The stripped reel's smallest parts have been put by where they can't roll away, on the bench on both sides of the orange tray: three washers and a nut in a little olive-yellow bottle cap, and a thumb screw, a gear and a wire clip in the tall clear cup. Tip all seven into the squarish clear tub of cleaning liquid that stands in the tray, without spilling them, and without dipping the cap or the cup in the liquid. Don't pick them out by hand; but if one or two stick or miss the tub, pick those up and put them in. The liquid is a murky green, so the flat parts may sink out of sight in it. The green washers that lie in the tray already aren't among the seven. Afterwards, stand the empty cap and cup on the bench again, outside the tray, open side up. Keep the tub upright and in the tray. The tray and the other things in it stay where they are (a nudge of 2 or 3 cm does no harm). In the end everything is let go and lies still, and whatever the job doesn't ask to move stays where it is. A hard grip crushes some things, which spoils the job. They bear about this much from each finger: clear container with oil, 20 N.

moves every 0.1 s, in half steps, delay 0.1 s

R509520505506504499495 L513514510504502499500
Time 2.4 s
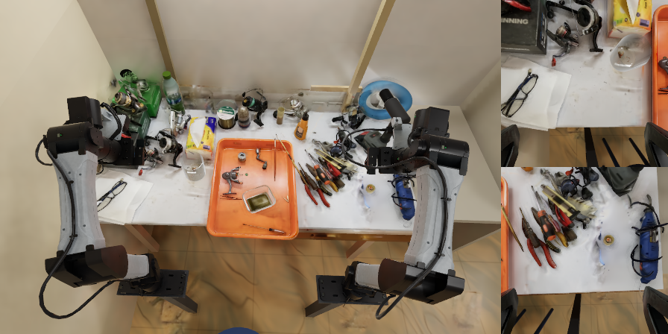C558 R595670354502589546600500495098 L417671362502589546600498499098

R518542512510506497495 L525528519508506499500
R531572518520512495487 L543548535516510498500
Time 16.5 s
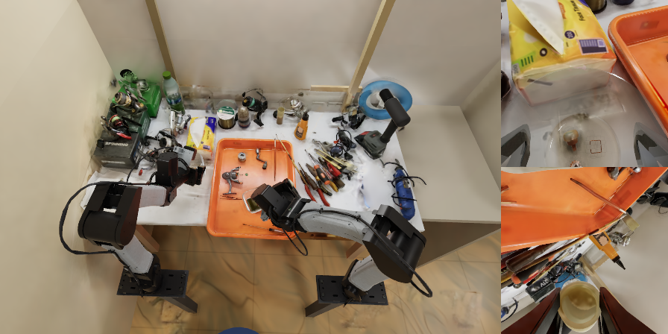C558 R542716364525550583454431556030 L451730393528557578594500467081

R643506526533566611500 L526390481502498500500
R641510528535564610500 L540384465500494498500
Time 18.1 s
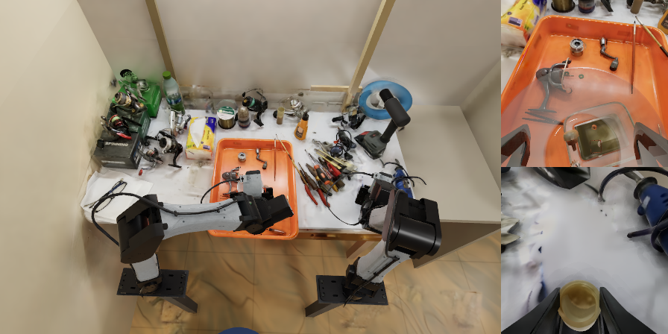C558 R617741373534557575592496461030 L503709355492557582599497512081

R501500510514500502500 L472490500506492511500
R501500504510500503500 L474490501506494513500
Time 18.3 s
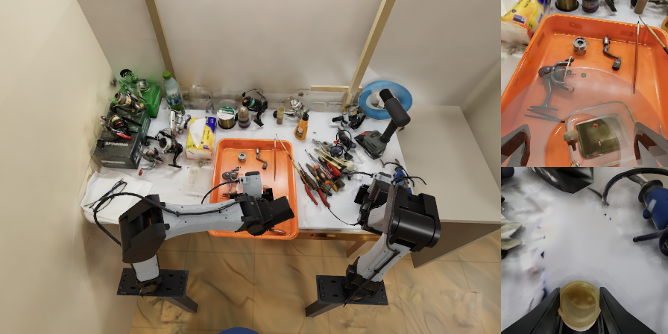C558 R617742375534554577592497462030 L502709354490557581599496515081

R500500500508502503500 L476492501504496514500
R499506496504502503500 L478492501504496514500
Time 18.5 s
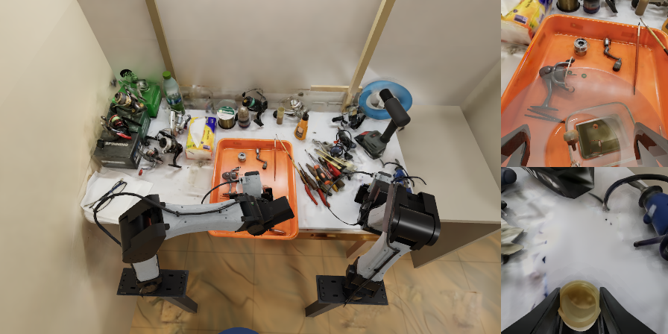C558 R617741375534552578592498462030 L502709355489557582599496516081

R499510494 L480494501504498512500
R501512494 L486496500503498510500
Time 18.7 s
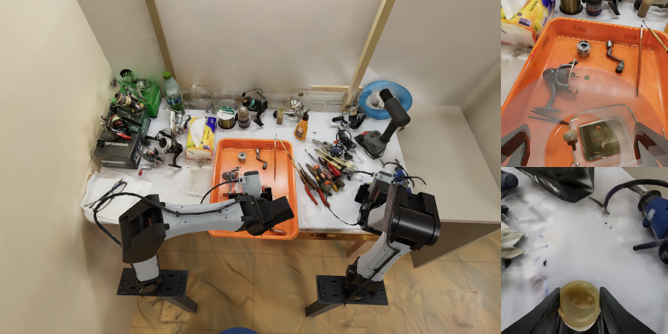C558 R617741375534552579592498462030 L501708355487556582599498516081

R499510494 L490498499501500506500
R500504498 L494500499
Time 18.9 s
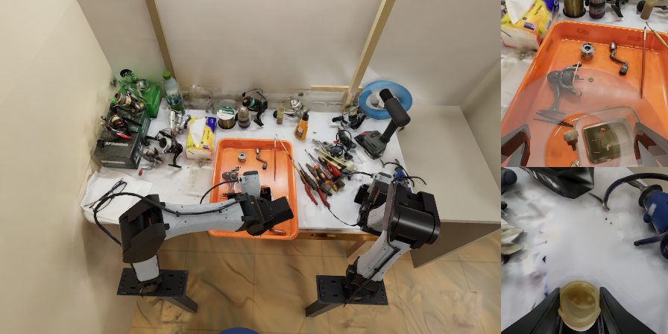C558 R617742375533552578592499461030 L500708355486555583599500517081

hold
hold
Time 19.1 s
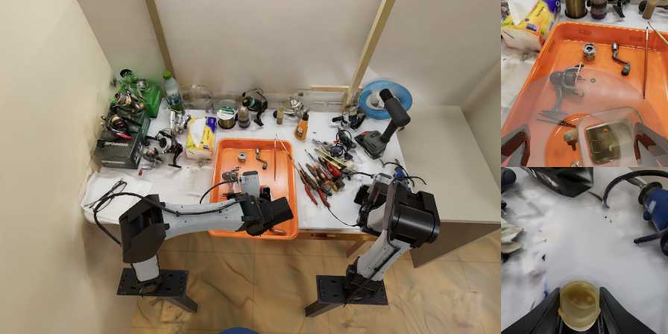C558 R617742375533552579592499461030 L499708355485555583599501517081

hold
hold
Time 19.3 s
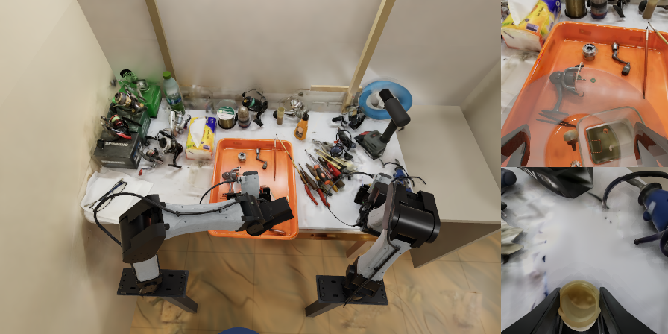C558 R617742375533552579592500461030 L499708355485555583599501517081

R500500498500500500535 L499502510496514519500
R502500498500500500535 L497504521495526539500
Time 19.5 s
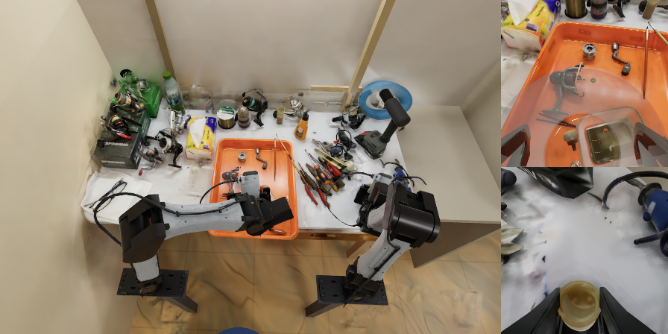C558 R617742375533552579592500461044 L499708355486555583599503515081

R500500498500500500520 L493498535491546570500
L490492548488560592500
